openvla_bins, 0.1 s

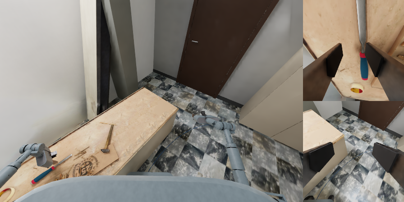R 429 133 942, 4 -7 100, 100 -1 -4, 88. L -792 479 839, -15 64 75, 64 65 -42, 48. Base. Camera 1016, 1 -69 -72

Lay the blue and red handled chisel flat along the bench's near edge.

128 128 128 128 128 128 254 122 138 118 126 129 119 136 128 128 128
